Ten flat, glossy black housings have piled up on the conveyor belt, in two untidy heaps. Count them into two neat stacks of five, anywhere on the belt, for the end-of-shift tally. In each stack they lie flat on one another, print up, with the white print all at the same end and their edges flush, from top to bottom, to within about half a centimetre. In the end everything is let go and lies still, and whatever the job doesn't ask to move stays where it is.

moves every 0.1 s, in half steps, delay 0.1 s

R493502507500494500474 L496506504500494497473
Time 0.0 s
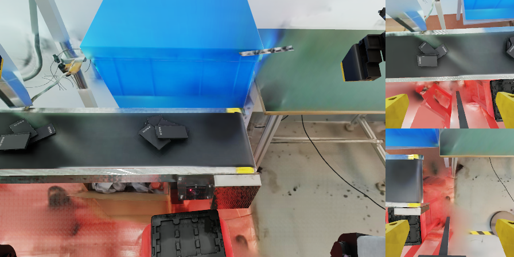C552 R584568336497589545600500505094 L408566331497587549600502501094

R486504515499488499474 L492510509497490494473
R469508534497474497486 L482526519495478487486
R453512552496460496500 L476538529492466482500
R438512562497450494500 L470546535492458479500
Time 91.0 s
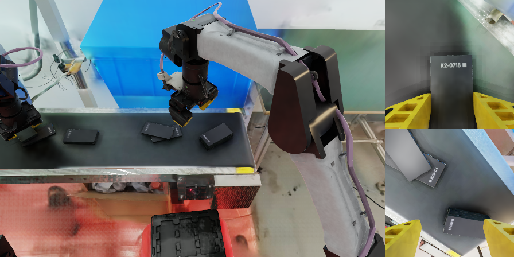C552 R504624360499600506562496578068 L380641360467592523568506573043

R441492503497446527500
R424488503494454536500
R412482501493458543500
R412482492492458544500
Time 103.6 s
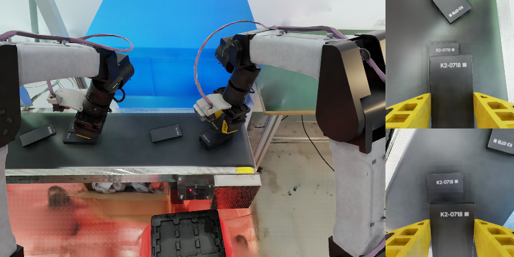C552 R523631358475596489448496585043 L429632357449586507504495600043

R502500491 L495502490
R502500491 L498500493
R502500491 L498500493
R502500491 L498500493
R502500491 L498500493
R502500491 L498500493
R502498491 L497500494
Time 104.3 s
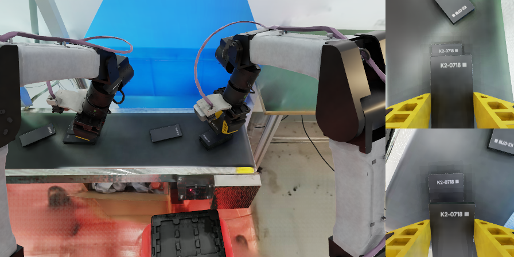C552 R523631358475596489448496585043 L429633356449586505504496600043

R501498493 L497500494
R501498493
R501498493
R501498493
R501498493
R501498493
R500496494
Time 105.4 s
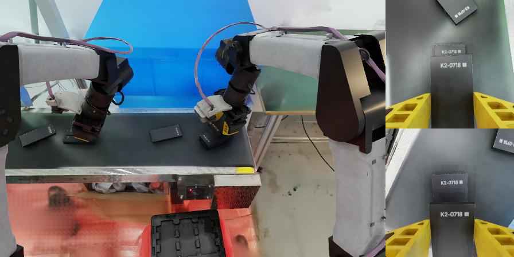C552 R523631357476596488447498585043 L428633355448586504504497600043

R499496499
R497496500
R497496500
R497494500
R487500493500500500490 L490504502499498499490
R478506488500500497490 L482508502
R471510484 L476512502497498497490
R474510487501502496490 L480512504
R481512497503504494490 L488514508
R487512505505506494490 L495514512501502499490
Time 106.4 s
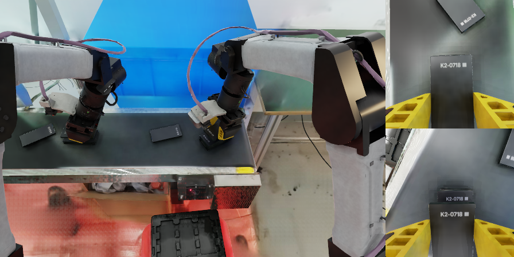C552 R519633353477596485445500583043 L424634354449586500502501600043

R490514507507506493490 L495516512501502496490
R492516506505506494490 L496516513
R492518506505506494490 L498520511
R495520509504506496490 L500522511
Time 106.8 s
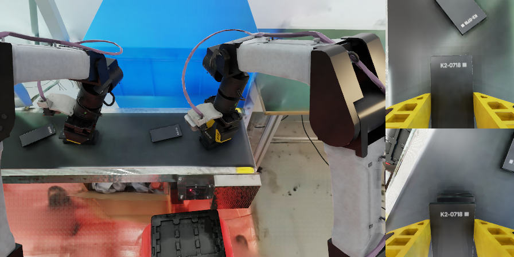C552 R518634352480597486445501583043 L423636354450586500502502600043

R496518510504504496490 L503520511
R498512511506504497490 L503516511
R498508511504504498490 L502514510
R496504510504504498490 L502512510
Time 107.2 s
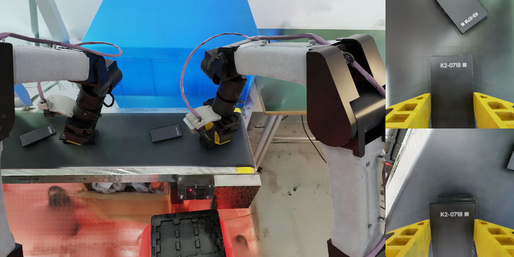C552 R518636352481597486445501583043 L423637354450587500503501600043

R495502512504504498490 L502512510
R495502512504504498490 L502512510
R495502512504504498490 L502512510
R495502512504504498490 L502512510
R495502512504504498490 L503510508
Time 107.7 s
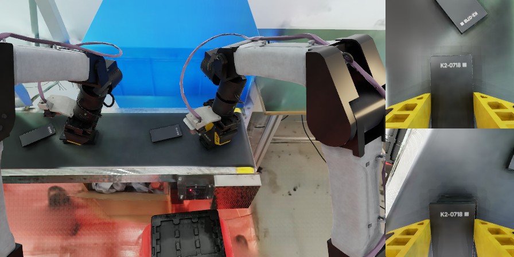C552 R518636351481597486445502584043 L423637354450587500503501600043

R495500512506504500490 L502506507
R496498513504502501490 L502502504
R496496510
R498494509
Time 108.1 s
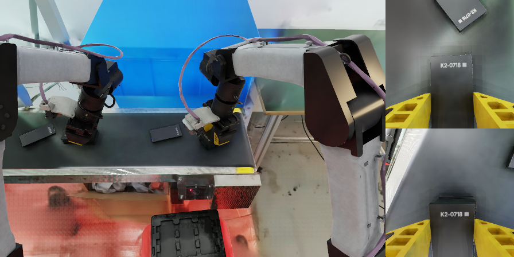C552 R517637352482597487446502584043 L423638355450587501503501600043

R498494509
R498494509
R499490510501502501490
R502488513497504503490
R503488508
R506492500494504500490
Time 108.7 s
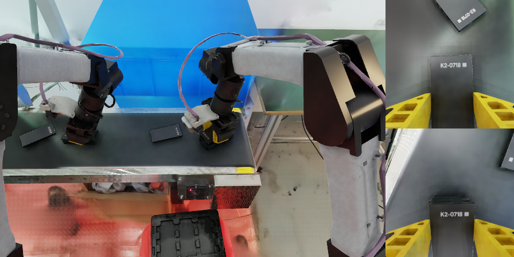C552 R516636354481598488446500584043 L423638355450587501503500600043

R507496493494502500490
R505496494494502500490
R504496496
R504496496
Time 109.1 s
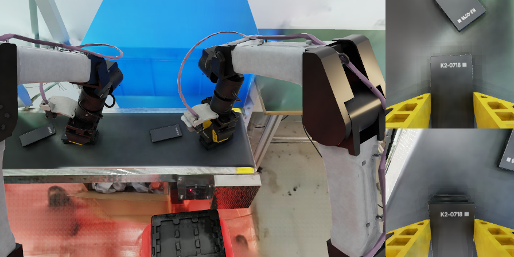C552 R517636353482597487446501584043 L423638355450587501503500600043

R504496496
R504496496
R504496496
R503496497
R503496497
R501496499
R503496500
R503496500
R503498497
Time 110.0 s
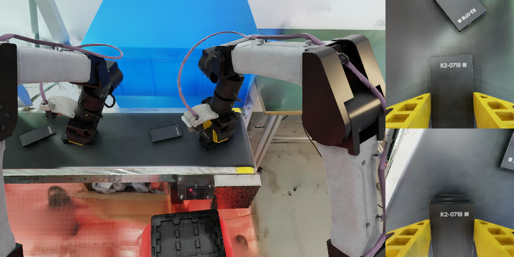C552 R517636353482597487446501584043 L423638355450587501503500600043

R503498497
R503498497
R503498497
R503498497
R504502496
R505504494
R504504496
R504504496
R503504494
R503504494
R503504494
R503504494
R503504494
R503504494
R501504496
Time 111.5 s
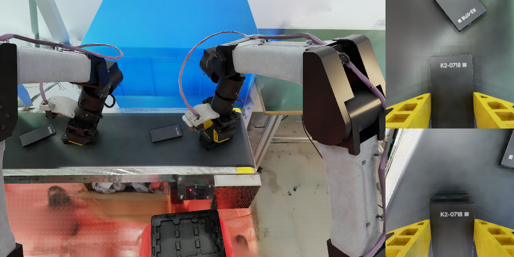C552 R517636353482597486447502585043 L423638355450587501503500600043

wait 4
R494498500500500500490
R493498499
R493498499
R494498500
R496498502
R496498502
R496498502
R497498503
R497498503
R497498503
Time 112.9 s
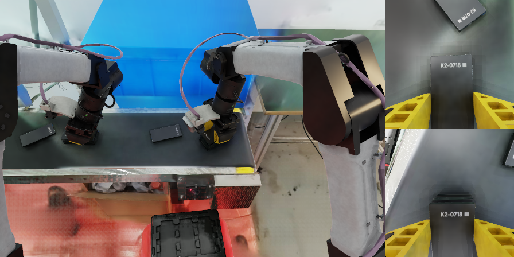C552 R518636353481597485448503585043 L423638355450587501503500600043

R497498503
R497498503
R497498503
R499496501
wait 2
